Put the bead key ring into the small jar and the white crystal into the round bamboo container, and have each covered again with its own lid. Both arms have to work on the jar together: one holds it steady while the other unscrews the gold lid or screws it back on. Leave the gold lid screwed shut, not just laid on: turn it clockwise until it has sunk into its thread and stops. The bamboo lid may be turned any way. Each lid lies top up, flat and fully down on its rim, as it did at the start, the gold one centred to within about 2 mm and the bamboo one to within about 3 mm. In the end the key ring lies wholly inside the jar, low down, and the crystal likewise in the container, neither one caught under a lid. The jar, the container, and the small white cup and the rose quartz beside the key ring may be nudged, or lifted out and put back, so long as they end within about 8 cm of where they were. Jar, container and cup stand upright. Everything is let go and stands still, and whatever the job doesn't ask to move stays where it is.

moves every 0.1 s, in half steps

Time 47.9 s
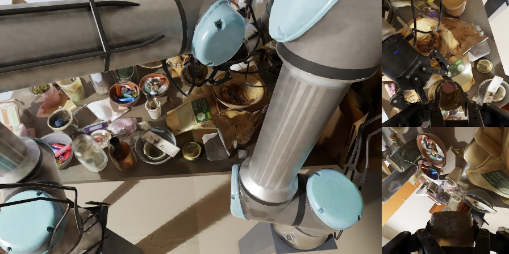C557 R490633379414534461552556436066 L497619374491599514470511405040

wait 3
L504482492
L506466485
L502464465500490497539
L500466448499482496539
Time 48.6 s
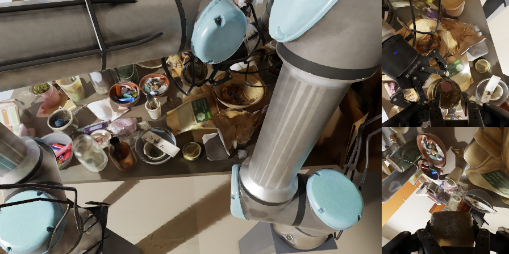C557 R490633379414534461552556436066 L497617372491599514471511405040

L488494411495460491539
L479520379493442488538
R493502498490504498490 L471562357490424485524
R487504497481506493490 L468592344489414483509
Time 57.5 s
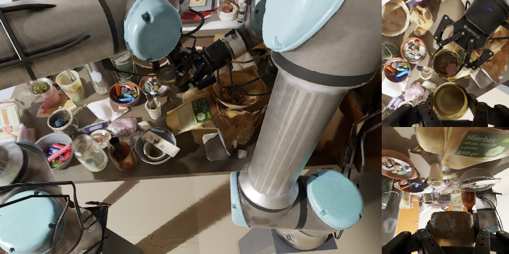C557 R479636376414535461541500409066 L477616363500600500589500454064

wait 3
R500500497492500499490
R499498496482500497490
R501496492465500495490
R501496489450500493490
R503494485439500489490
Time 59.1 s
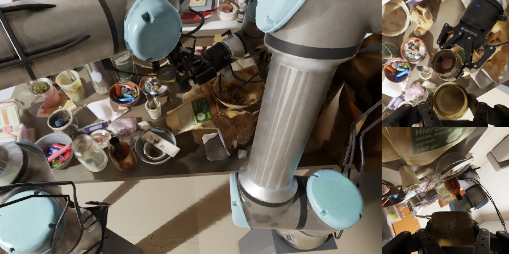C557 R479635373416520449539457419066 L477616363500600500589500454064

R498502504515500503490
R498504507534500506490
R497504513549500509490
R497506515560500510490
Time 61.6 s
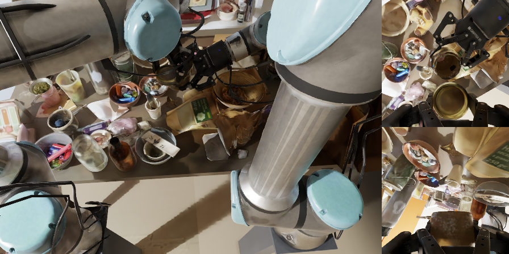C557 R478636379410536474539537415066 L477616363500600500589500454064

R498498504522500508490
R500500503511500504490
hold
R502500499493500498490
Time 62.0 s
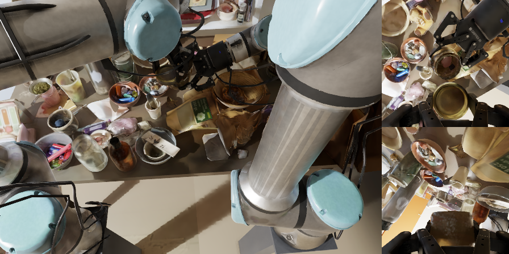C557 R478636379409535477538543418066 L477616363500600500589500454064

R502500496485500494490
R504502492467500489490
R504502489455500483490
R504504486444500479490
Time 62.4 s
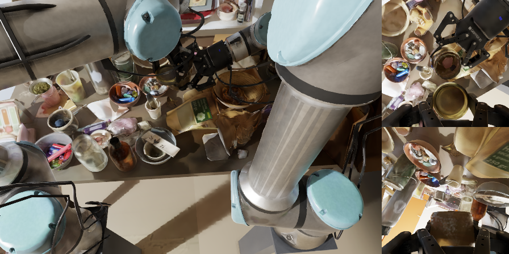C557 R478636378411536473539533414066 L477616363500600500589500454064

R504504483438500479490
R503504485442500481490
R504502486449498483490
R502502490464498488490
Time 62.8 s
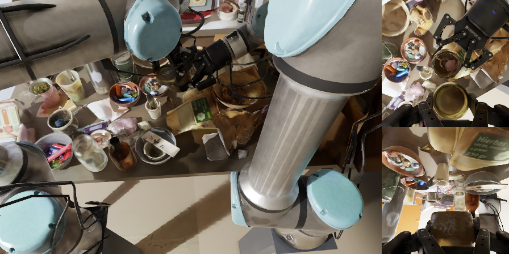C557 R479636377413535465541509409066 L477616363500600500589500454064

R502502493475498492490
R502500496486500496490
R500500497492500496490
hold
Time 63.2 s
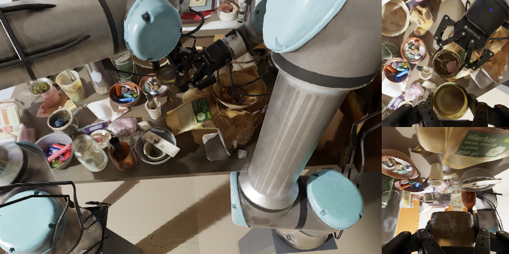C557 R479636376414535462541501409066 L477616363500600500589500454064

hold
hold
hold
hold
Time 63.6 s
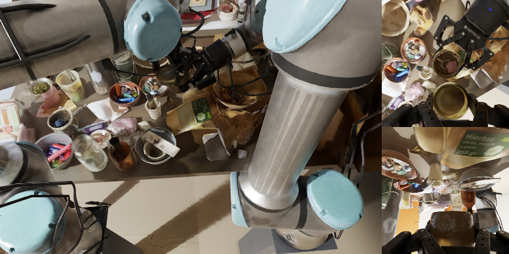C557 R479636376415535461541500409066 L477616363500600500589500454064

hold
L505502519
L512504537
L524508566
L535510591
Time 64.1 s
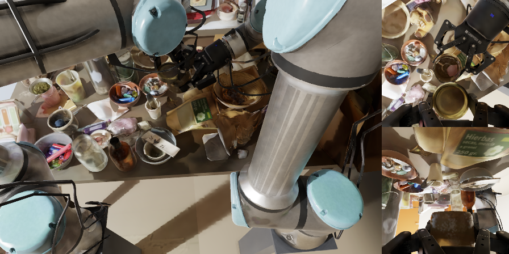C557 R479636376415535461541499409066 L479617367500600500589500454064

L533520587
L529528575
L520534551
L511538532
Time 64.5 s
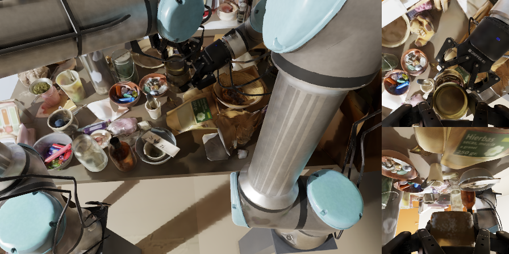C557 R479636376415535461541500409066 L482620376500600500589500454064

L506536516
L502532509
L500530503
L500528503
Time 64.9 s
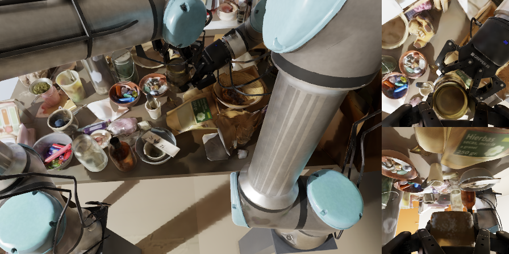C557 R479636376415535461541500409066 L483624378500600500589500454064

L500520500
L501514502
L500508500
L500504500
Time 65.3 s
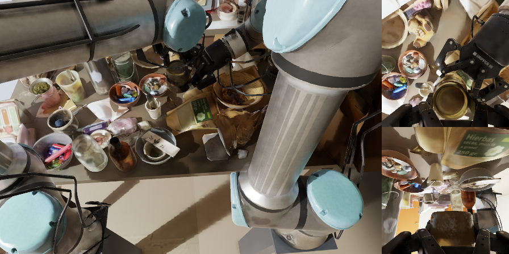C557 R479636376415535462541500409066 L483626378500600500589500454064

hold
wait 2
L500500500502510499490
L500500500502520499490
L502500499502538499490
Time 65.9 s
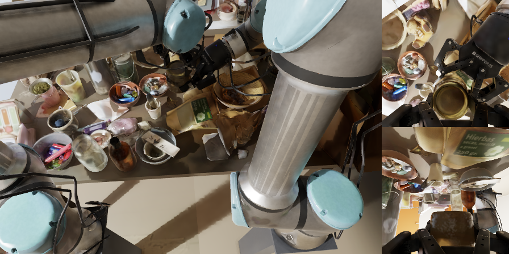C557 R479636376415535461541500409066 L483626378500600500587500451064

L502500499500556500490
L502500499500568500490
L502500499500578500490
L502500499500582500490
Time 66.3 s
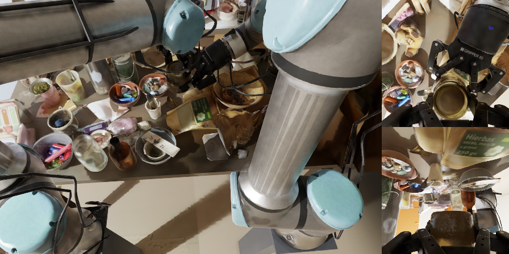C557 R479636376415535461541500409066 L483626378500600500571500430064

L502500499500584500490
L502500499501584502490
L502500499501586502490
L502500499501586502490
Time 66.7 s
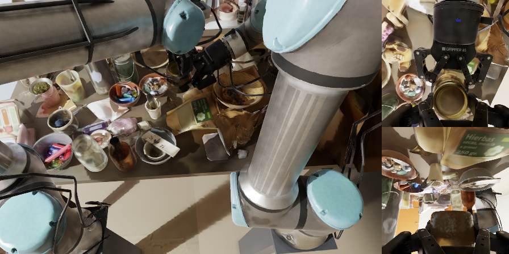C557 R479636376415535461541500409066 L483626378500600500543500410064

L502500499500586500490
L502500499500586500490
L502500499500586500490
L502500499500586500490
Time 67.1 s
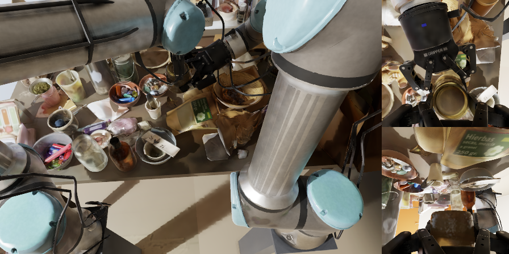C557 R479636376415535461541500409066 L483626377500600500508500400064

L502500499500586500490
L499500498500586500490
L499500498500584500490
L499500498500574500490
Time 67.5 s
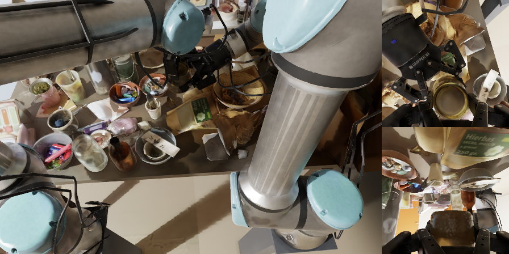C557 R479636376415535461541500409066 L483626377500600500472500404064

L499500498498564501490
L499500498498544501490
L500500500500528503490
L500500500501514502490
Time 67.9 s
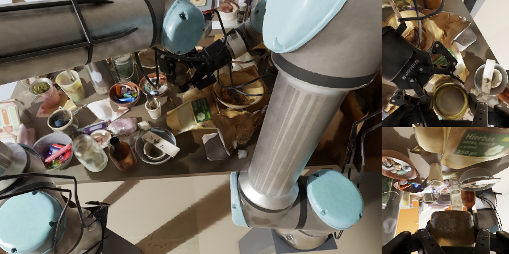C557 R479636376415535461541500409066 L483626377500600500453500412064

L500500500500508500490
hold
hold
hold
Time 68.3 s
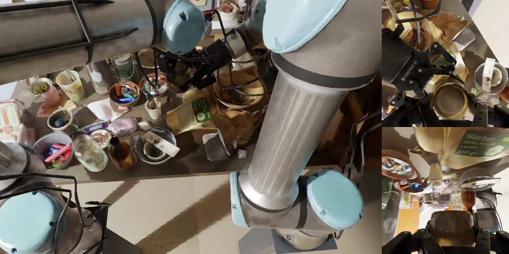C557 R479636376415535462541500409066 L483626377500600500451500413064

hold
hold
R501500502500500500522
R501500502500500500522
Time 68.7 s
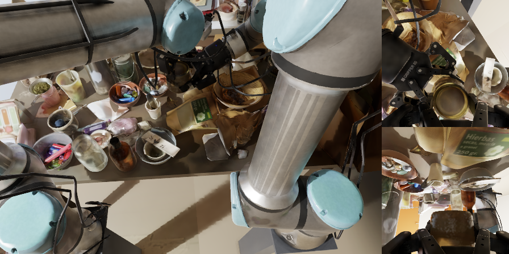C557 R479636376415535461541500409066 L483626377500600500450500413064

R501500502500500500522
R501500502500500500522
R516494507501500502522
R530488514501500502507
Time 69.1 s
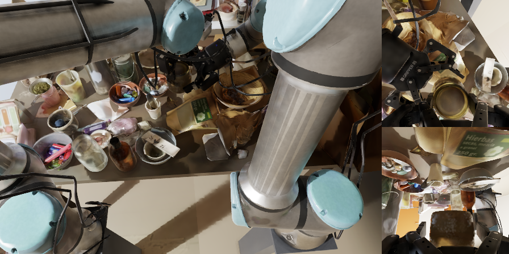C557 R479636376415535461541500409088 L483626377500600500450500413064

R559476526
R583466540
R586464540
R582466538
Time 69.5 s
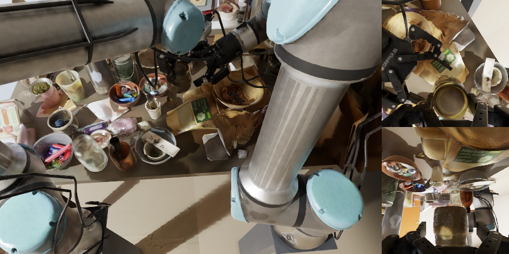C557 R488633380414535461541500409088 L483626377500600500451500413064

R559476526
R537484516
R521492509
R511496504
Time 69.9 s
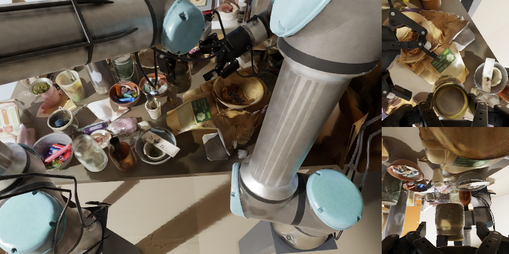C557 R494630383414535461541500409088 L483626377500600500451500413064

R504498502
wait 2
R496502498
R496502498
R496502498
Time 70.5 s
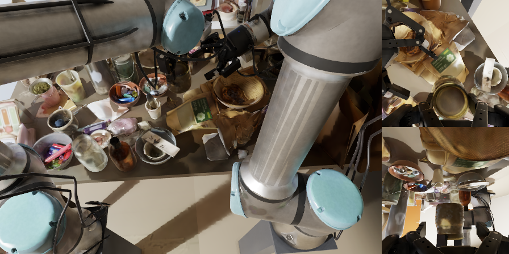C557 R494630383414535462541501409088 L483626377500600500451500413064

R496502498
hold
hold
hold
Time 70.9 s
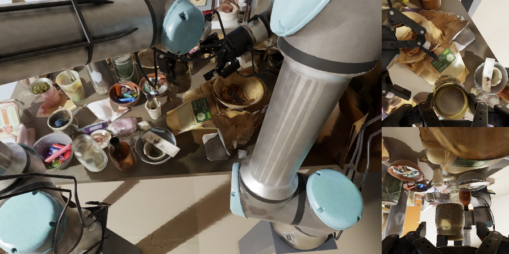C557 R494630383414535462541500409088 L483626377500600500451500413064

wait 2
L506502479
L512504458
L525508414
L534512375
L540518349
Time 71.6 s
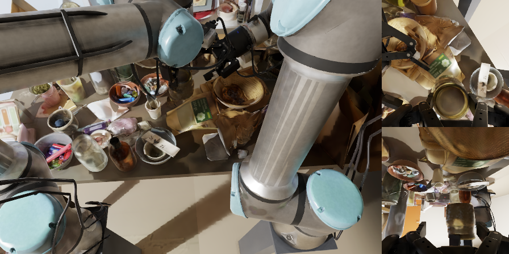C557 R494630383414534462541500409088 L485627369501600500451500413064

L543524333
L535552358
L527580386
L516616426
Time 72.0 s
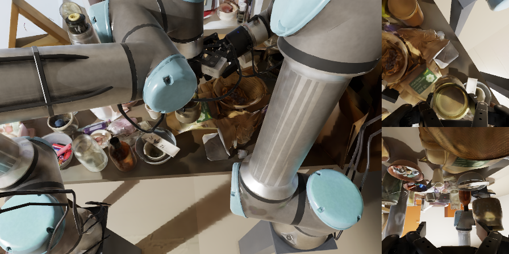C557 R494630383414534462541500409088 L490632352501600500451500413064

L508644457
L504660476
L500670487
L498650494
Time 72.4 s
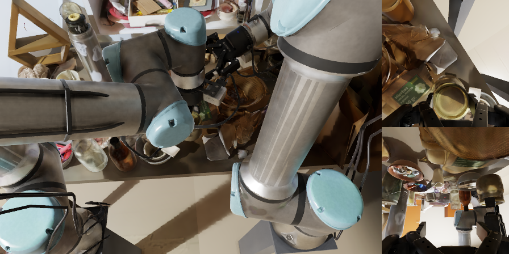C557 R494630383414535462541500409088 L491650348501600500451501413064

L496630495
L496596495
L497572497
L497546497
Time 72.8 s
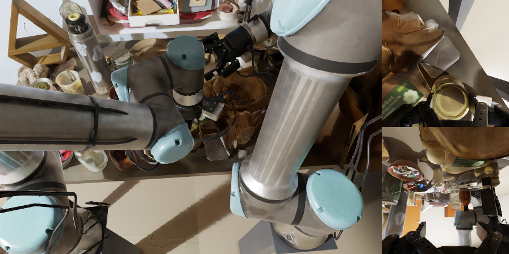C557 R494630383414535462541500409088 L491662348501600500451501413064

L497528497
L497516497500500503514
L499510498500500503514
L499508498500500503514
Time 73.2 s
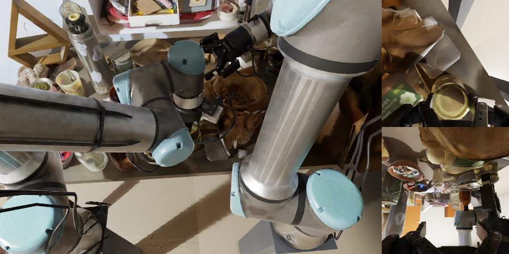C557 R494630383414535462541500409088 L491665348500600500451500413065

L499506498500500500514
L499502498500500500511
hold
hold
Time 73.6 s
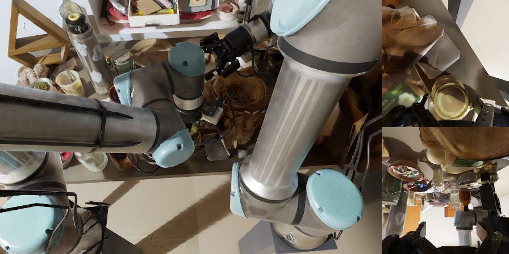C557 R494630383414535462541501409088 L491665347500600500451500413077

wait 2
L500480500
L500462500
L500418500
L503376500
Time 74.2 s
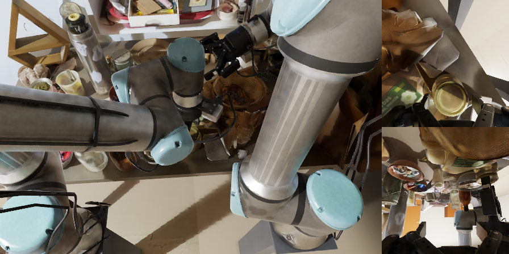C557 R494630383414535462541501409088 L491661347500600500451500413077

L503344500
L503324500
L500342500
L500366500
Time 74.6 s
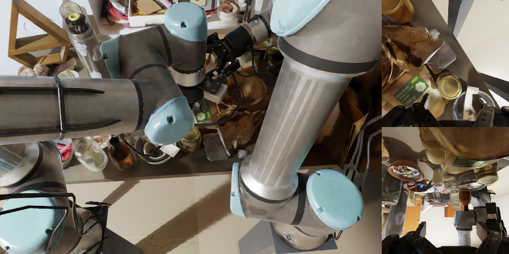C557 R494630383414535462541501409088 L491642347500600500451500413077

L499408498
L499442498
L500468500
L500484500
